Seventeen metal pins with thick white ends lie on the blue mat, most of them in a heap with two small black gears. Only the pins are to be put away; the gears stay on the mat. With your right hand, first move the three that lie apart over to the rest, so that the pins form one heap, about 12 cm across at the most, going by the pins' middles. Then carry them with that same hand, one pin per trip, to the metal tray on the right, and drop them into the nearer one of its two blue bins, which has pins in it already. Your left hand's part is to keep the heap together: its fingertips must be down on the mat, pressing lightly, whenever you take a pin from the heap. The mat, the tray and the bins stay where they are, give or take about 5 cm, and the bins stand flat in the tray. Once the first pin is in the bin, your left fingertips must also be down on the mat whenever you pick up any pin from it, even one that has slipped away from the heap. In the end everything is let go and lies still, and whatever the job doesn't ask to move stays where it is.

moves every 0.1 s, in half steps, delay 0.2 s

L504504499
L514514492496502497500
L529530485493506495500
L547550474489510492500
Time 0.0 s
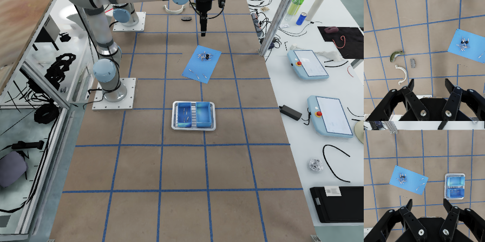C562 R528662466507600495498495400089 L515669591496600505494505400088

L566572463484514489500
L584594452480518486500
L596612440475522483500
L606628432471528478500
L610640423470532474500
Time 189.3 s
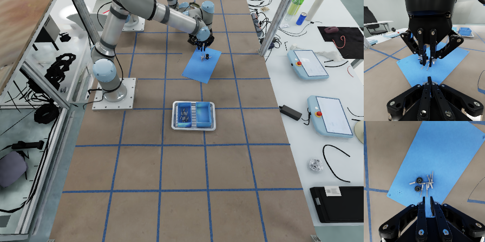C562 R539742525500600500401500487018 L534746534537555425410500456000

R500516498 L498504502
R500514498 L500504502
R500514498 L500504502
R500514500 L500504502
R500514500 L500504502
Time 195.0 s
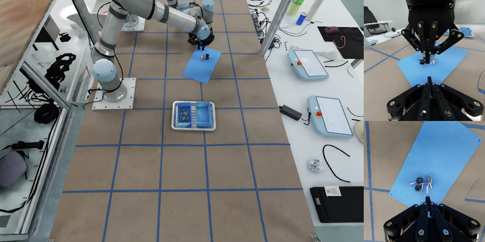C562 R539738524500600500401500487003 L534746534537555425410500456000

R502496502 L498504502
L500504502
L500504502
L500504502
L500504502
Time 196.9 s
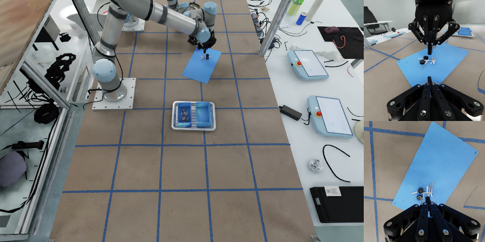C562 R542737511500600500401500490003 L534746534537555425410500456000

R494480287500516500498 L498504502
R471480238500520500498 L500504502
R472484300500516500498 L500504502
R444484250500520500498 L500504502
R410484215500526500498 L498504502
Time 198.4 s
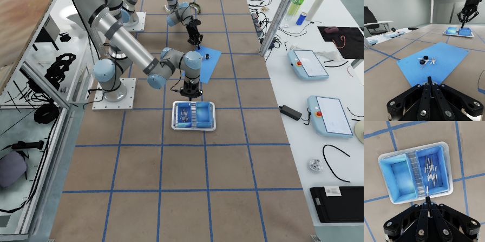C562 R513732407499600500402499522003 L534746534537555425410500456000

R478498478 L500504502
R490498490 L500504502
R495498495 L500504502
L500504502
L498504502
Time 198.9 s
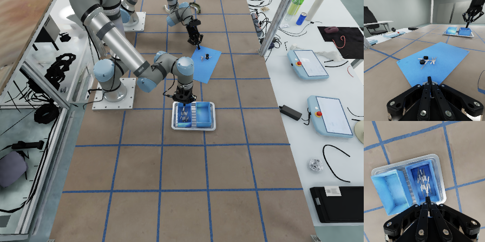C562 R506732401499600500403499525003 L534746534537555425410500456000

L498504502
L498504502
L498504502
L500504502
L500504502
L500504502
L498504502
R502512500 L498504502
R502522500 L498504502
R502532500 L500504502
R500538500 L500504502
R500538500 L500504502
R500534502 L498504502
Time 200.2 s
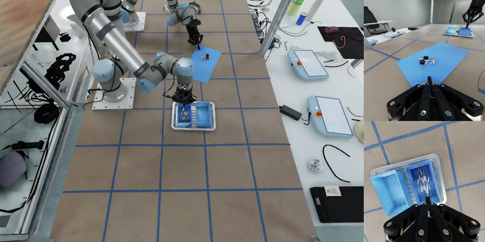C562 R506734400500600500403500525003 L534746534537555425410500456000

R500528502500500500516 L498504502
R500522502500500500516 L498504502
R500504502500500500516 L500504502
R500486502500500500516 L500504502
R500472502 L500504502
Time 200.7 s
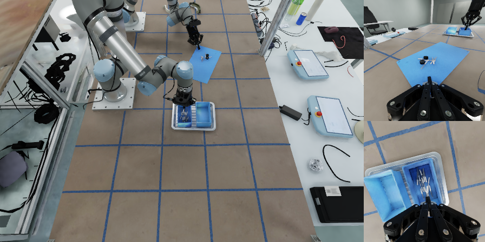C562 R506738400500600500403500525017 L534746534537555425410500456000

R500460500 L500504502
R502456500 L498504502
R502466500 L498504502
R502476500 L498504502
R502486500 L498504502
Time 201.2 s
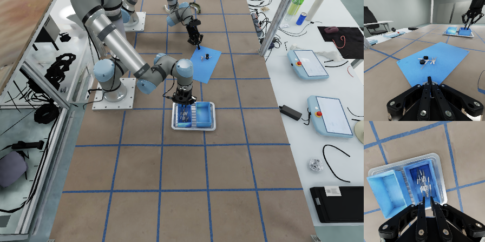C562 R505734400499600500403500525019 L534746534537555425410500456000

R500492500 L500504502
L500504502
L500504502
L498504502
L498504502
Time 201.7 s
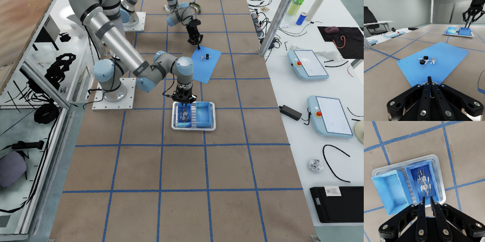C562 R505732400500600500403500525019 L534746534537555425410500456000

L498504502
L500504502
L500504502
L500504502
L500504502
L498504502
L498504502
L498504502
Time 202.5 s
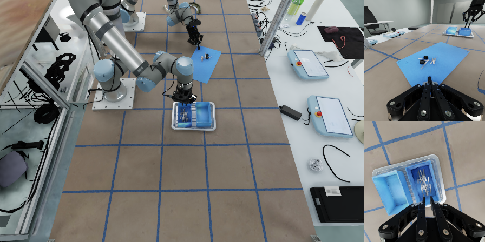C562 R506732400500600500403500525019 L534746534537555425410500456000

L498504502
L500504502
R509498506 L500504502
R534498527500498500500 L500504502
R572496560500496500500 L498504502
R615496606500492500500 L498504502
R653496662500490500500 L498504502
R679500722500486500500 L500504502
R644502689500488500500 L500504502
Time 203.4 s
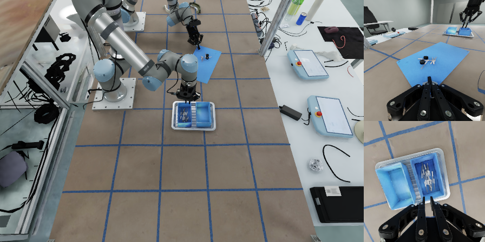C562 R513732407499600500403500524019 L534746534537555425410500456000

R647508739500488500500 L500504502
R603508682500490500500 L498504502
R608514740500490500500 L498504502
R577510687500492500500 L498504502
R580518753500490500500 L498504502
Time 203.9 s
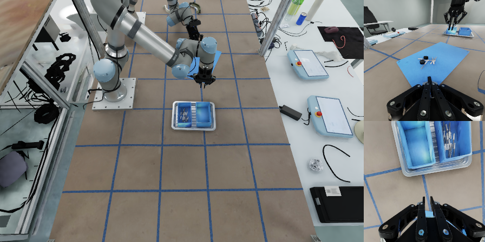C562 R537733440499600500401499517019 L534746534537555425410500456000

R555514697500492500500 L500504502
R552522762500490500500 L500504502
R534518703500492500500 L500504502
R524526757500490500500 L498504502
R506530788500490500500 L498504502
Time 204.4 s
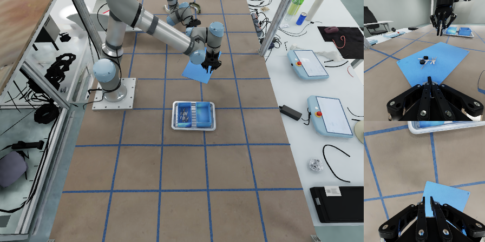C562 R547735474499600500401499512019 L534746534537555425410500456000

R499526736500492500500 L498504502
R483528745500492498500 L498504502
R474526721500492498500 L500504502
R473522682500494498500 L500504502
R478516630 L500504502
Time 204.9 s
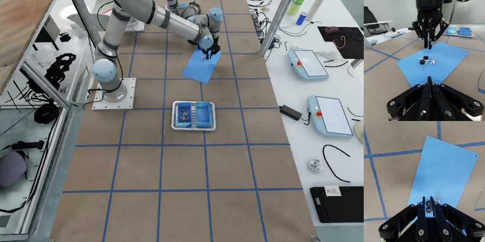C562 R547739510499600500400499508019 L534746534537555425410500456000

R486510579 L498504502
R492504541 L498504502
R496502520 L498504502
R499500508 L498504502
L500504502
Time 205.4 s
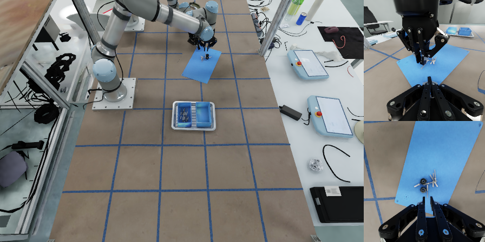C562 R545741526500600500400500506019 L534746534537555425410500456000

R501498496 L500504502
R501498494 L500504502
R501498492 L500504502
R503498492 L498504502
R503498492 L498504502
R501498494 L498504502
R501498496 L500504502
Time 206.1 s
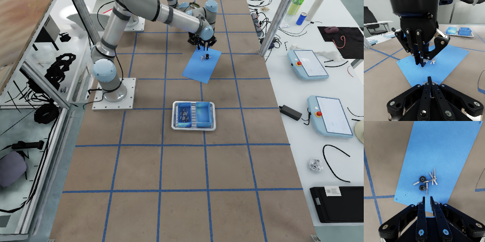C562 R544742527500600500400500506019 L534746534537555425410500456000

L500504502
L500504502
L498504502
R500504500500500500495 L498504502
R502510500500500500495 L498504502
R502514500500500500495 L498504502
R502518500 L500504502
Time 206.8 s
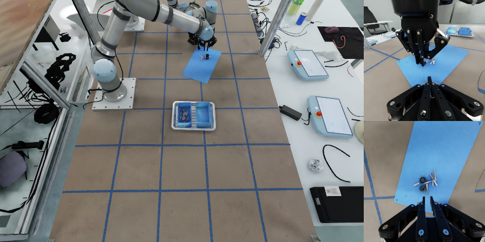C562 R544742526500600500400500506018 L534746534537555425410500456000

R500518500 L500504502
R500518500 L500504502
R498518500 L498504502
R498518500 L498504502
R498518500 L498504502
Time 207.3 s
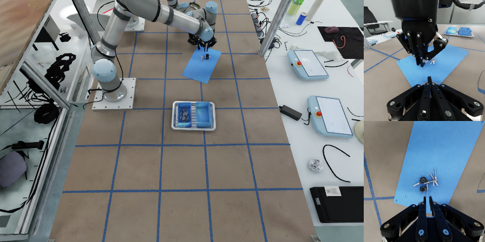C562 R545743526500600500400500506013 L534746534537555425410500456000

R500516500 L498504502
R500516500 L500504502
R500516500 L500504502
R500514500 L500504502
R500514500 L498504502
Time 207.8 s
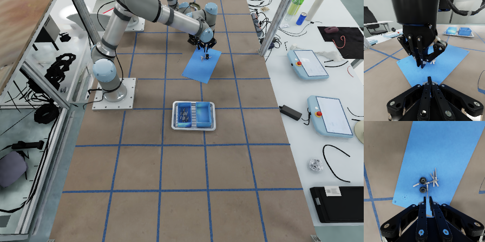C562 R545745526500600500400500506013 L534746534537555425410500456000

R500514500 L498504502
R500514500 L498504502
R498514500 L500504502
R498514500 L500504502
R498514500 L500504502
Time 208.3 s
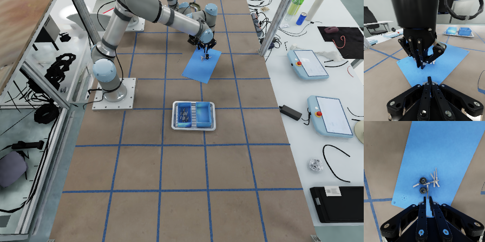C562 R545746526500600500400500506013 L534746534537555425410500456000

R500514500 L498504502
R500514500 L498504502
R500512500 L498504502
R500510500 L498504502
R498508500 L500504502
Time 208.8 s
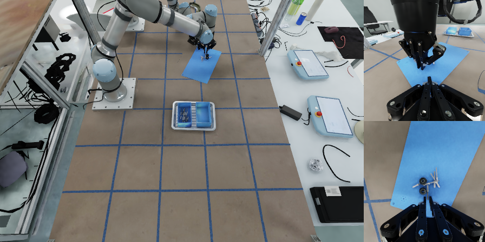C562 R545747526500600500400500506013 L534746534537555425410500456000

R498506500 L500504502
R498506500 L500504502
R500504500 L498504502
L498504502
L498504502
L498504502
L500504502
L500504502
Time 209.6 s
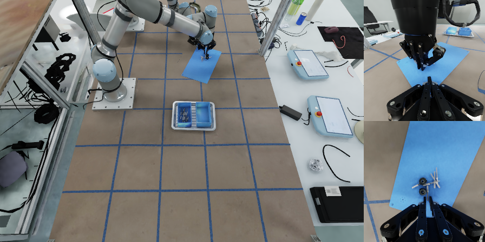C562 R545748526500600500400500506013 L534746534537555425410500456000

L500504502
L498504502
R500500502500500500487 L498504502
R500500500500500500487 L498504502
R498500500500500500487 L498504502
L498504502
L500504502
L500504502
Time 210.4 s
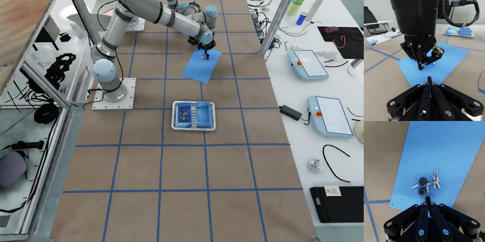C562 R545748526500600500400500506002 L534746534537555425410500456000

L500504502
L498504502
L498504502
L498504502
L498504502
L500504502
R500498500 L500504502
R500490500 L500504502
R500482500 L498504502
R500470500 L498504502
R502458502 L498504502
R502450502 L498504502
R502448502 L500504502
R502446502 L500504502
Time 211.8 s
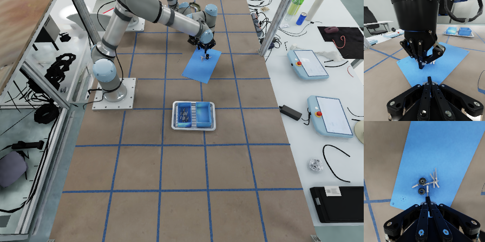C562 R544745526499600500400499506002 L534746534537555425410500456000

R502448502 L500504502
R502458502 L498504502
R502470502 L498504502
R502480502 L498504502
R502488502 L498504502
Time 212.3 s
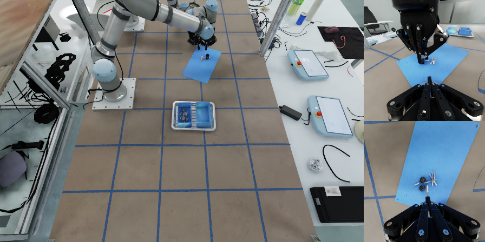C562 R544739526499600500400499506002 L534746534537555425410500456000

R502492502 L498504502
R502494502 L500504502
R502496502 L500504502
L500504502
L498504502
